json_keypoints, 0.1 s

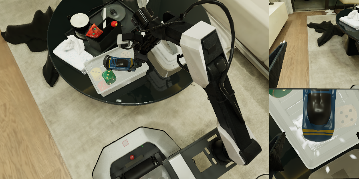R 503 -202 137, 25 42 -87, 86 -51 0, 100. L 123 328 265, 100 1 -2, 1 -100 -3, 101. Camera 162 -23 742, 32 -18 -93, -49 -87 0
{"right": {"points": [472.2, -252.6, 241.0, 451.2, -171.0, 136.6, 554.3, -232.6, 136.8]}, "left": {"points": [2.6, 327.0, 266.8, 123.2, 267.8, 263.3, 121.9, 388.8, 266.6]}}

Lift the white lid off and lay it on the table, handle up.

{"right": {"points": [466.5, -271.3, 258.5, 459.2, -187.7, 153.6, 554.1, -262.7, 156.9]}}
